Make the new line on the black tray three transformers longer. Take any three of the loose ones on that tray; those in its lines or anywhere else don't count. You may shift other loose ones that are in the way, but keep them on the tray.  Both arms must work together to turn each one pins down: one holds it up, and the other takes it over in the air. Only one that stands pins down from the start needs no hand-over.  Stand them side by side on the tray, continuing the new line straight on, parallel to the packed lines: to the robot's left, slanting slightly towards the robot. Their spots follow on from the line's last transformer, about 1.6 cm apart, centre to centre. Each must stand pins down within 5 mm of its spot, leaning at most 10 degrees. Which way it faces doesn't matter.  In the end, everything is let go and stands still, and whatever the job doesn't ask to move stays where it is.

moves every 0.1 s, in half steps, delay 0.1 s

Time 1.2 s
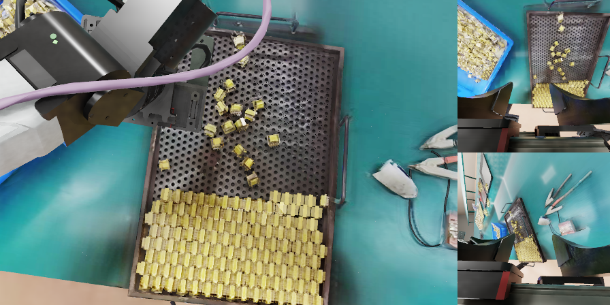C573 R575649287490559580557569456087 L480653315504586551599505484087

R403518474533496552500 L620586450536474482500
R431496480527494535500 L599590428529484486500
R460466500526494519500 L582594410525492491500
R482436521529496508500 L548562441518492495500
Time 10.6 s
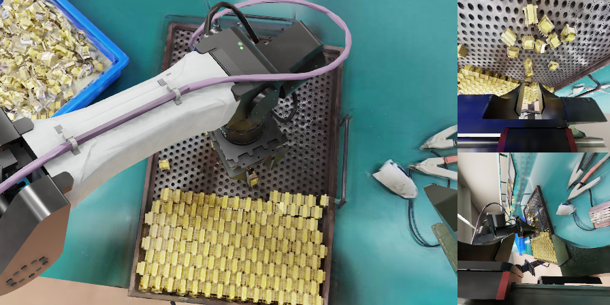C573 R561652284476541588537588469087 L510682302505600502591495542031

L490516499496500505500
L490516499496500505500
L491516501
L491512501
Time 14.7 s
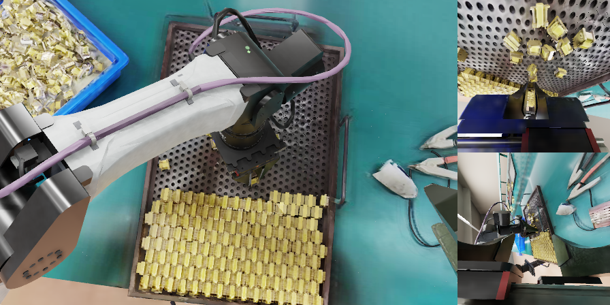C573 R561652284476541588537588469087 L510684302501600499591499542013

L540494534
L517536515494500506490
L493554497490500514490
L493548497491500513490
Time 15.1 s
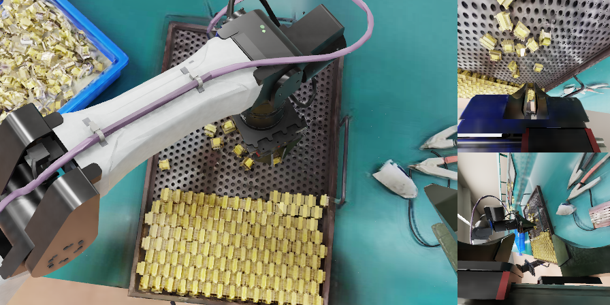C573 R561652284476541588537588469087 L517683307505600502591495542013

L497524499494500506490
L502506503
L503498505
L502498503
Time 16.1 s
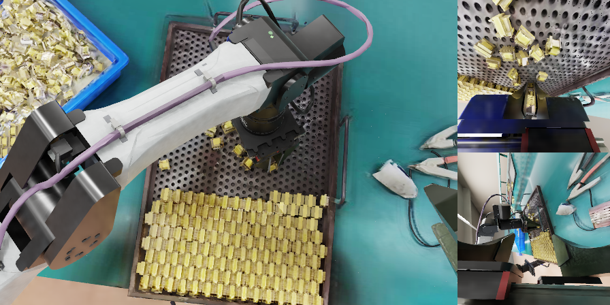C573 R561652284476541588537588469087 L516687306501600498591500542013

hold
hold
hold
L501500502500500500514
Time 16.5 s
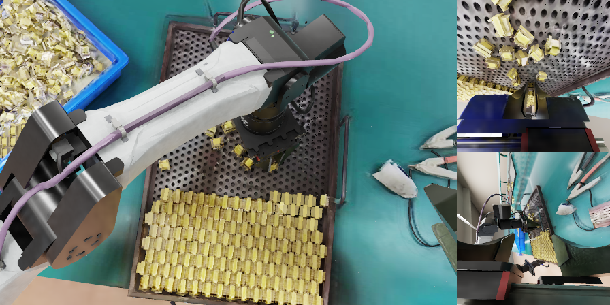C573 R561652284476541588537588469087 L516687306501600498591500542013

L501500502500500500512
L501500502502500499510
L500498500
L502480503504500495500
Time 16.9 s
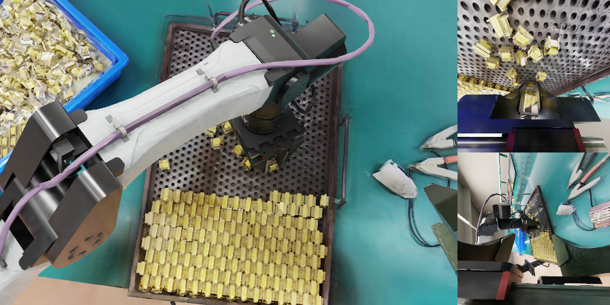C573 R561652284476541588537588469087 L516687307501600498591500542025

L506462506506500491500
L516438521521512484500
L525414536535522477500
L534410550560552476500
L540416560583578478500
L531434552602598492500
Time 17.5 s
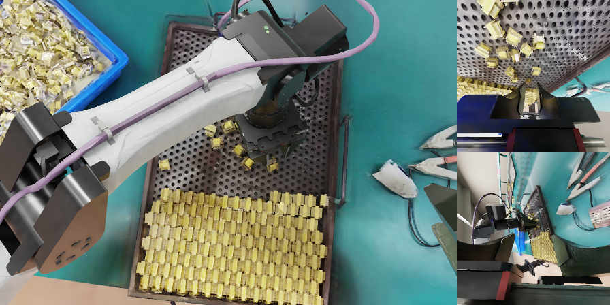C573 R561652284476541588537588469087 L517682309507599507595491529025

L531448537611608503500
L521444529617608513500
L518428536621602515500
L492440521607586519500
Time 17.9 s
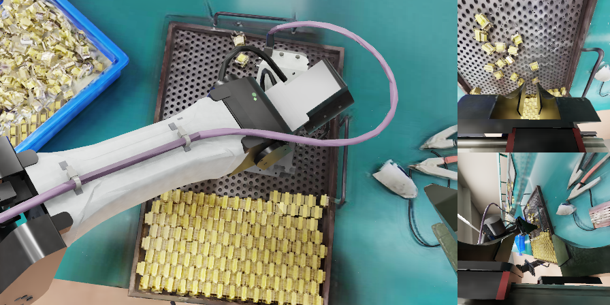C573 R561652284476541588537588469087 L514683306513592538596498472025

L467464500592572525500
L481464503568546514500
L501458516547524503500
L527442535535508487500
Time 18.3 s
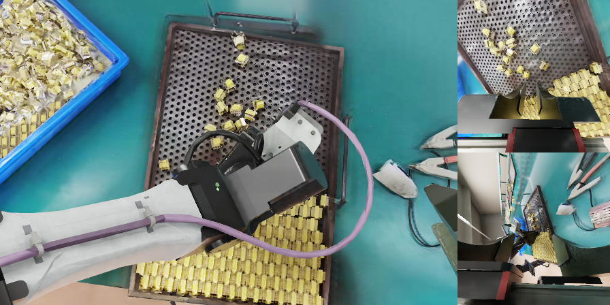C573 R561652284476541588537588469087 L506685302519579558576525440025

L523446528528500484500
L519450523524498485500
L517452520521496484500
L516454518519496485500
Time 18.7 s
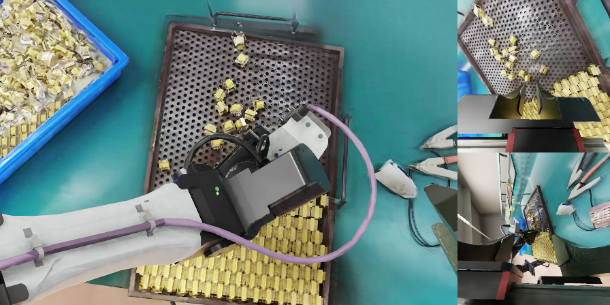C573 R561652284476541588537588469087 L507684304521576561574529439025

L516454518518496484500
L516456518518496484500
L516456518518496484500
L517454515518496484500
L517454515518496484500
L515456516518496484500
L515456516518496484500
L515456516518496484500
L515456516518496484500
L515456516518496484500
L516458514516498485500
L516464511513498487500
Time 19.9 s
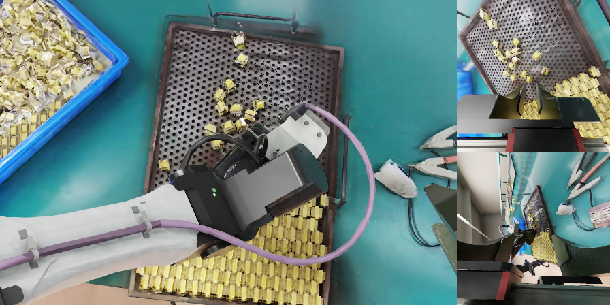C573 R561652284476541588537588469087 L507682305521574564575530441025

L516478506509500492500
L511490502506500494500
L511494498
L511494498
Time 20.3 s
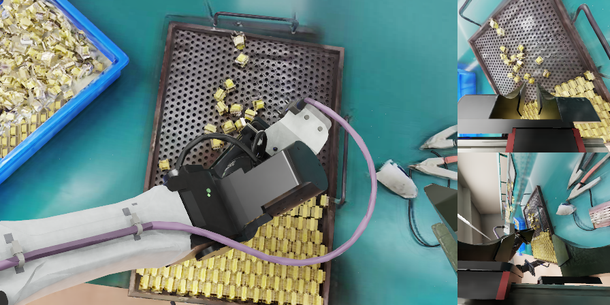C573 R561652284476541588537588469087 L508679306523571567576530443025

L511494498
L511494498
L502494506494494483500
L495492515485484469500
L498492511485486469500
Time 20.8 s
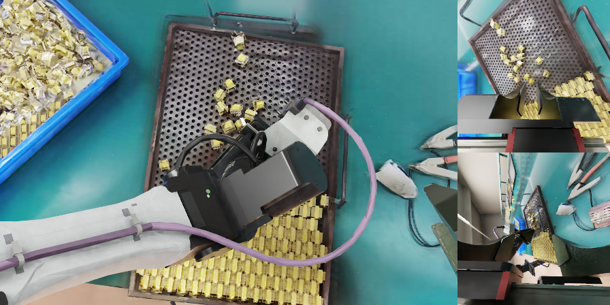C573 R561652284476541588537588469087 L508679306523571567577529443025

L506490510489490471500
L517494501492496479500
L518498495492500484500
L517498496494500487500
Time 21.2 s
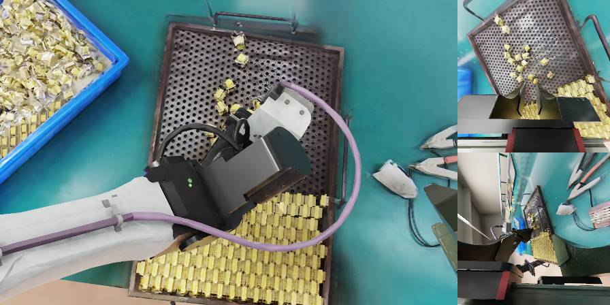C573 R561652284476541588537588469087 L506678308525571566582521447025

L515498498494500487500
L515498498494500487500
L515498498494500487500
L515498498495498489500
L513498499495498489500
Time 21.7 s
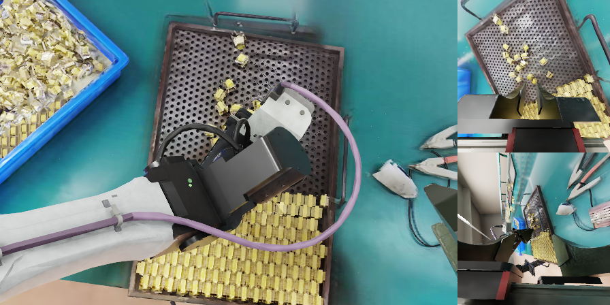C573 R561652284476541588537588469087 L506678308525571566582520446025

L513496499495498489500
L513496499495500489500
L513496499495500489500
L513498499495500489500
L513496499495500489500
L513496499495500489500
L513496499495500489500
L513498499495500489500
L513498499495500489500
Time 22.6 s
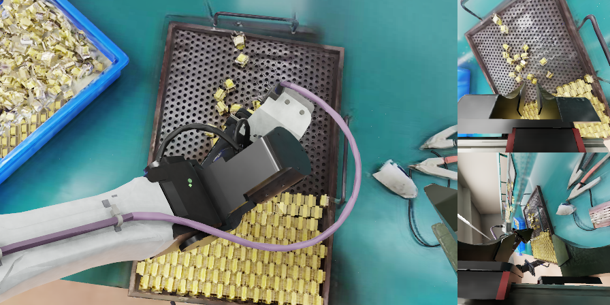C573 R561652284476541588537588469087 L506678308526571565582520446025

L512496500496498490500
L510496501496498490500
L510496501497498492500
L510496501497500492500
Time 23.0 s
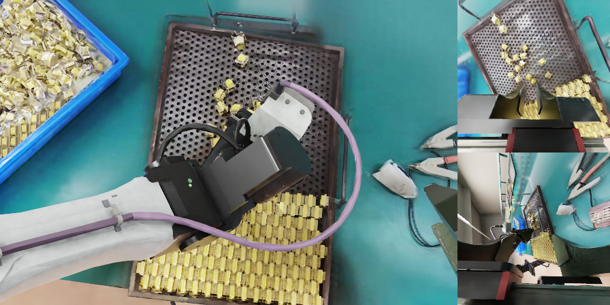C573 R561652284476541588537588469087 L507678308526571565582519446025

L510498501497500492500
L508496502497500492500
L506502501500500496500
L503506501500500500500
L503510501
L503512501
L503516501
L502522499497498502500
L500524500
L499530498
L499536498496500505500
L498538497495500508500
L496544498495500508500
L495548496494500509500
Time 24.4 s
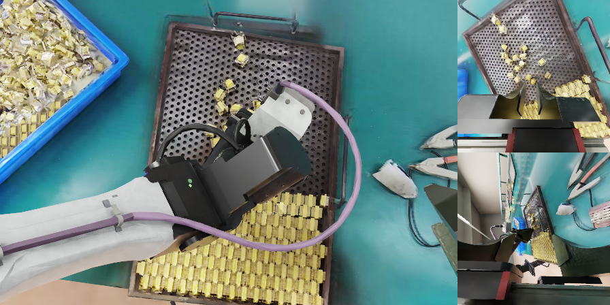C573 R561652284476541588537588469087 L507679308527571565582519446025

L495546496494500509500
L496540498495498508500
L496536498496498505500
L498534497496500505500
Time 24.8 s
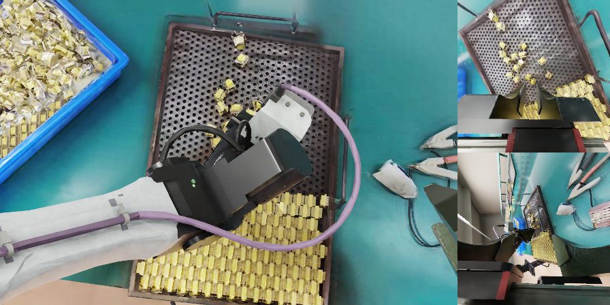C573 R561652284476541588537588469087 L507681307525572565582519446025

L498532497496500505500
L499532498496500505500
L499532498496500505500
L498532497496500505500
L498532497496500505500
L498532497496500505500
L499532498496500505500
L497532499496500505500
L499528498
L499520498
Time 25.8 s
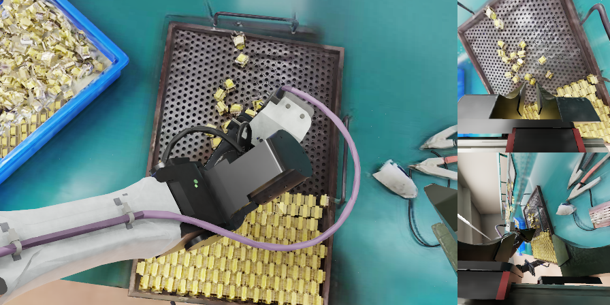C573 R561652284476541588537588469087 L506682307525573564582520446025

L499520498
L499520498
L499520498
L499520498
L499520498
L499518498
L499512498
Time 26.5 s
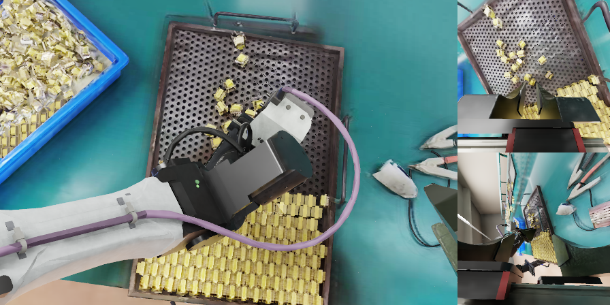C573 R561652284476541588537588469087 L506683307524573564582520446025

L500506500
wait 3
L501502502
hold
L503504501
hold
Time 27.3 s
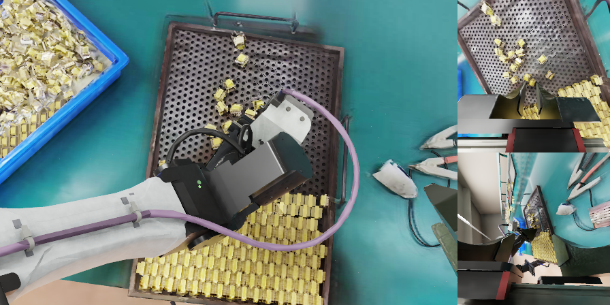C573 R561652284476541588537588469087 L506685307524573564581521446025

hold
hold
L504498502
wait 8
R500500500500500500460 L501498502502500499475
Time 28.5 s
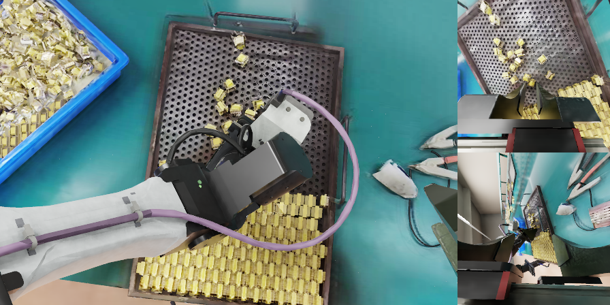C573 R561652284476541588537588469087 L506685307524574563581521446025

R500500500500500500460 L503498501502500499475
R500500500500500500470 L501496502502500499486
R500500500500500500493 L501496502502500499486
L501496502502500499486
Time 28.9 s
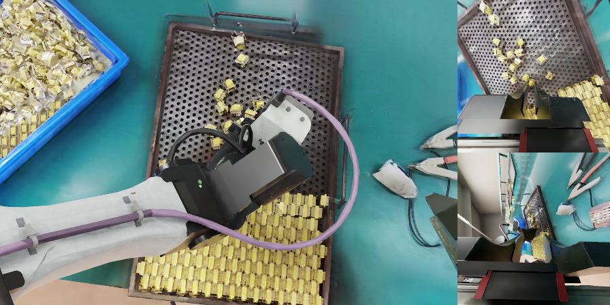C573 R561652284476541588537588469043 L506685307524574563581520446015

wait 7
L501486502502500496490
L504472502503498493490
L506454498503506493490
L507436493503514493490
L505434482492542503490
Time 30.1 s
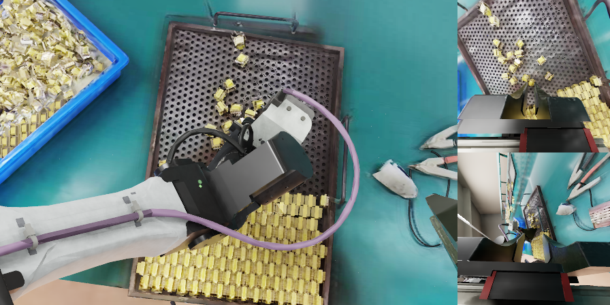C573 R561652284476541588537588469041 L507684307525573563581520445015

L501442471482568516490
L491460468471594525490
L487472465464612530490
L486474459462624522490
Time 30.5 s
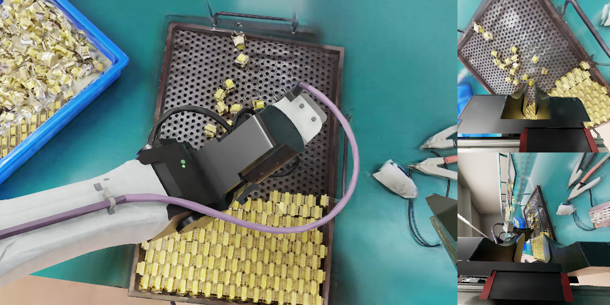C573 R561652284476541588537588469041 L508679307537579548562518423015

L487474449458632512490
R498498523502508499500 L489482438457632496490
R495498544503516498500 L488492429453630485490
R459502566505516497500 L489490427454622468490
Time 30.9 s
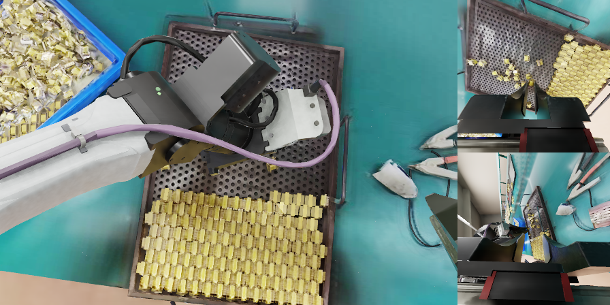C573 R560653284477541588537588468041 L507673308551585512511507401015

R432506583506512498500 L496476427453612452490
R408504587509510499500 L504450436456598431490
R403502586512512500500 L512430445456584416490
R394500575515516502500 L510430475462558415490
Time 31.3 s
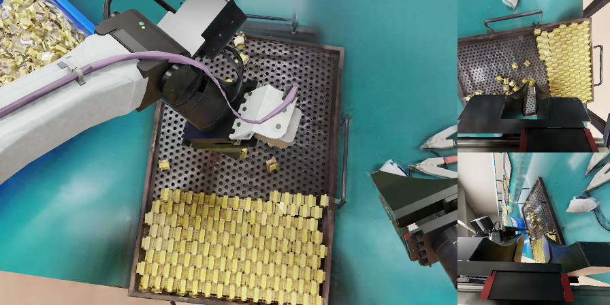C573 R545657293477544586538586466041 L507671306563572470462495408014

R387500568518516503500 L506434501468536421490
R367512544514508503500 L502448492473520443490
R354522527511500502500 L504456476477512465490
R404510521509502504500 L508464460480510480490
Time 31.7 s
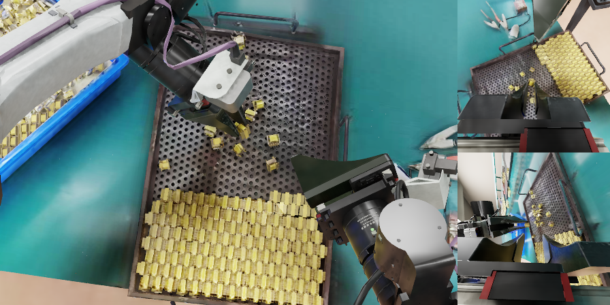C573 R521662298475543586540586469041 L506667312576547454446504416014

R461498520509506504500 L508470460480508487490
R506486527510512505500 L505474463480506491490
R516486528510512505500 L505478466481504496490
R511488524508510505500 L505480466481504496490
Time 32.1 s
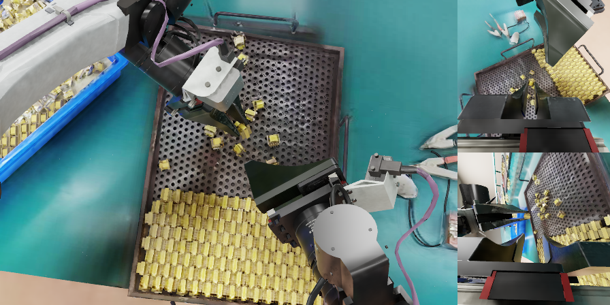C573 R511664297473543586541586471041 L507665311577542452445507417014

R511492521507508503500 L503482467482504497490
R510494520507506503500 L503480467482504497490
R510494520506506501500 L503482467480504498490
R510494520506506501500 L503482467480504498490
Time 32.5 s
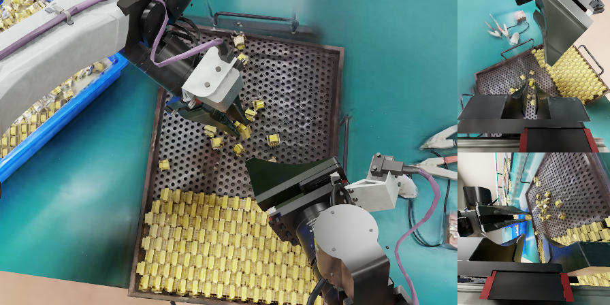C573 R511664298473542587540587471041 L507665311577542452445507417014

R509496518506506501500 L503482467482504497490
R509496518506506501500 L503486467480504498490
R509496518506506501500 L502486466480502498490
R509496518504506502500 L502486466480502498490
R509496518504506502500 L502486466480502498490
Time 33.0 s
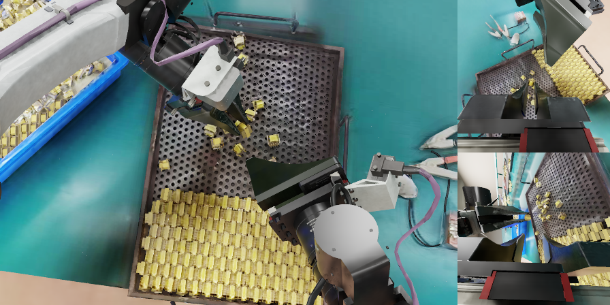C573 R511664298474541587540587471041 L507664311577542452445508417014

R508496516504504502500 L503486467480504498490
R508498516504504502500 L503486467480504498490
R507498515504504502500 L501488468480502498490
R507498515 L503490472485502498490
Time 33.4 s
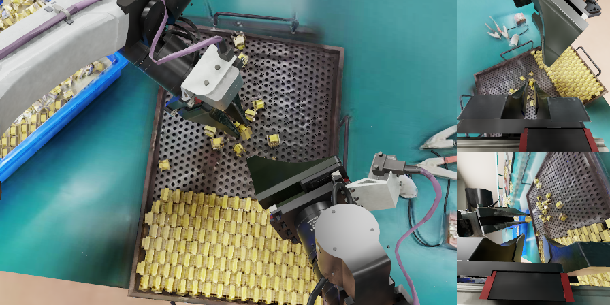C573 R512663298474541588540587471041 L507664310577541451445506417014

R506500513 L504490473485502498490
R506500513 L503492475486502500490
R506500513 L503492475486502500490
R506502513 L503492475486502500490
R506502513 L503492475486502500490
R506502513 L503492475486504500490
R506500513 L503492475486504500490
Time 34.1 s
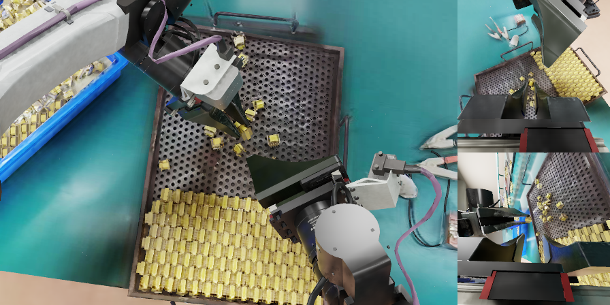C573 R511663299474540588540587472041 L507663310578540451445506417014

R506500513 L501494476487502501490
R505498511 L503494479490502499490
R505496511 L503494482490502499490
R506498510 L503494482490502499490
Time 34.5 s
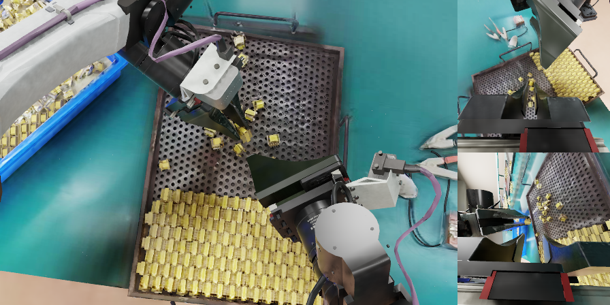C573 R512663299474540588539587472041 L507663309577539450444504417014

R505498508 L503494482490502499490
R505498508 L503494482490502499490
R505498508 L503494482490502499490
R505500508 L503494482491502501490
R516500511500506500500 L506498484496504500490
R530500514500508500500 L509502487500504500490
R527500513500508500500 L513502483500506500490
R520500509 L515502479500506500490
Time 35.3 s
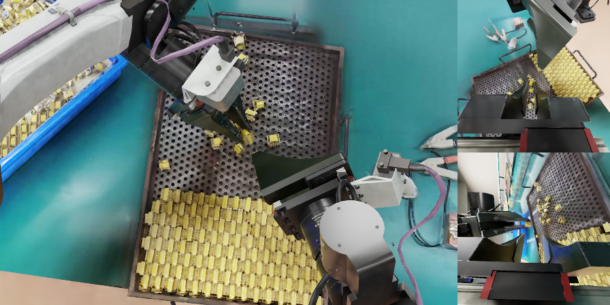C573 R514663300476540588539588471041 L508663308577538449444504418014

R508500505 L521502470500510500490
R504500502 L526502462500512500490
R505500504 L527502457500514500490
R505500504 L527502457500514500490
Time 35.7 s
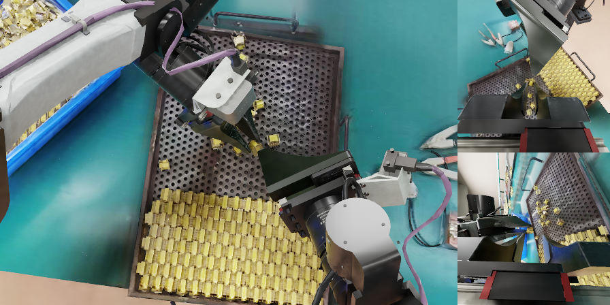C573 R515663301477540589538587471041 L511663304575538445440504420014

R504500502 L517502470500510500490
R504500502 L509502485
R505500504 L502502496
R507500503
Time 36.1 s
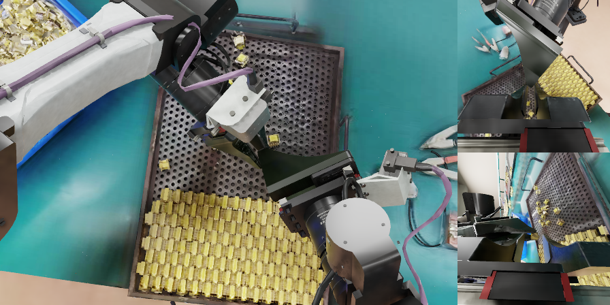C573 R515663301477540589538587471041 L514663299572538442436504423014

R504500502
R504500502
R504500502
R504500502
R504500502
R504500502 L500496496
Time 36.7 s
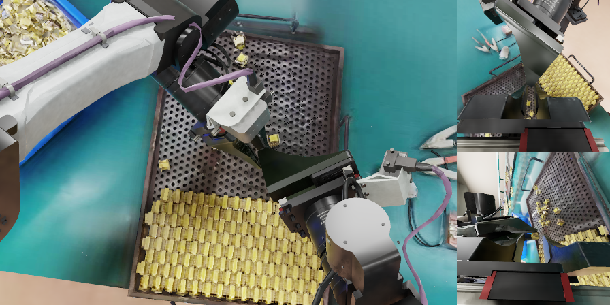C573 R515663301477540589538587471041 L514664299572538442436505424014

R504500502 L500498496
R504500502 L500498496
R504500502
hold
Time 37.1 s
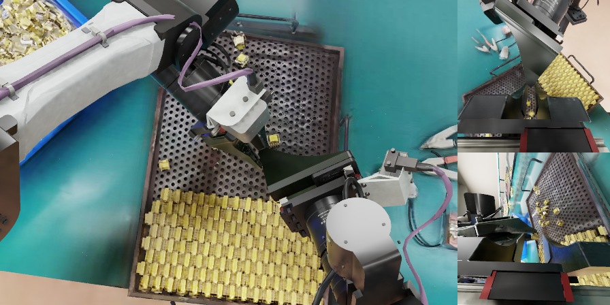C573 R515663301477540589538587470041 L514663299572538442436505424014

hold
hold
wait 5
R500500500500500500460
R500500500500500500460
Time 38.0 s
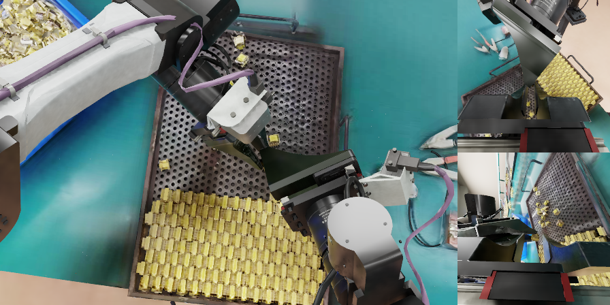C573 R516663301478540589538587470032 L514663299572538442435504424014

R500500500500500500477
R497492502503498501484
R497494502503498501484
R497494502503498501484
R497492502
R497494502
R497494502
R497492502
R497492502
R497492502
R497494502
R497494502
R497492502
R497492502
R497492502
R497494502
R497494502
R497494502
R497494502
R496494500
R497492502
R497494502
R497494502
R497494502
R497492502
R497492502 L500498500501500502520
R497492502 L500498500501500502520
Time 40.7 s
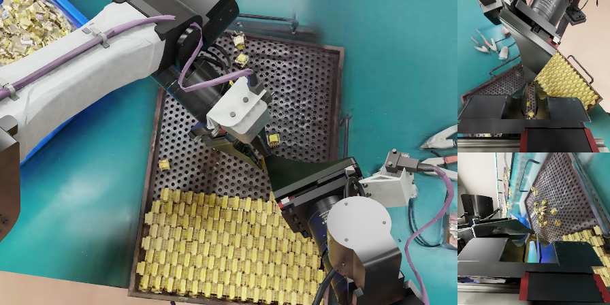C573 R516664301478542588539587469016 L514663299572538442435504424015

R497492502 L500498500501500502518
L499498506
R500504496 L496496509
R500504496 L496496509
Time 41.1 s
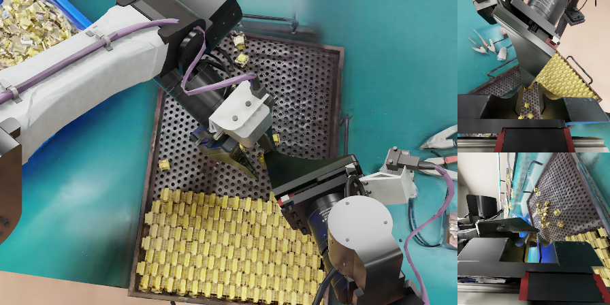C573 R516663302478539589538588471016 L514664298571538441435503424033

R500506496 L496496509
R500506496 L496496509
R500506496 L498496511
R500506496 L488500522500492504500
R500506496 L478504533500488507500
R504546488482492471490 L452514552495474529500
R510584482467486445490 L431524570491460549500
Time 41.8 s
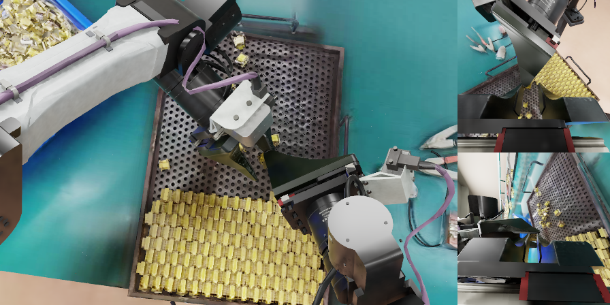C573 R516662302478539589538588471016 L513664298571539441436500423033

R504602483455476422490 L409526577486442575500
R502618480448470407490 L399524572482428594500
R500614467442462402490 L395514567482414602500
R502608451440454398490 L394506565484402605500
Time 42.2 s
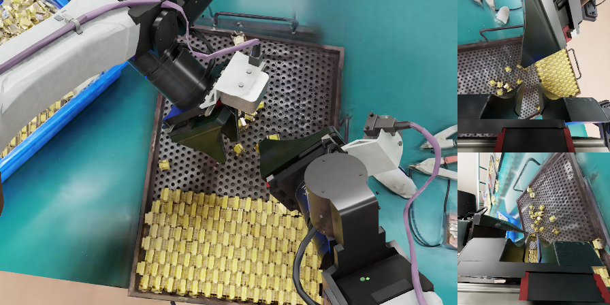C573 R514667307483553583563571468016 L502669306566559454462474411033

R514598436439450397490 L393496570488388600500
R527590426436446396490 L391486574495376596500
R516568435445450407490 L392474580504366588500
R504546450455454422490 L394464584513358580500
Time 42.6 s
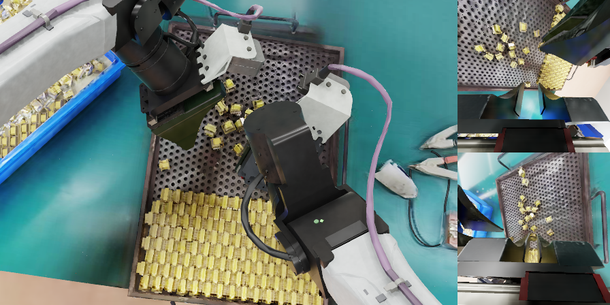C573 R510672309491571570591535477016 L488669312547585476524462411033

R509538451463468443490 L396452590522352569500
R522540446469480458490 L398446593531348561500
R534548442472490468490 L410436593538364545500
R532548446476494473490 L421430588542382533500
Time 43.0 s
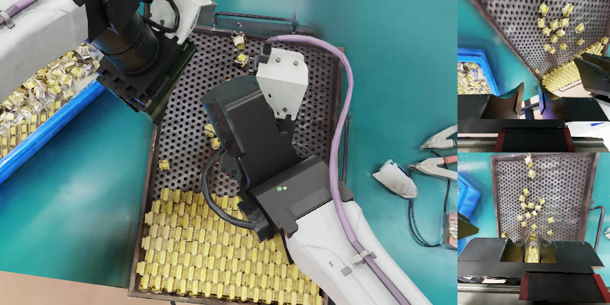C573 R507672309496577563598515489016 L475665319521598503583484446033

R526542455479496478490 L443444570536420520500
R524540456480498480490 L460458556527450513500
R524540459481498481490 L473472543521470508500
R522538460481498481490 L480478539518482505500
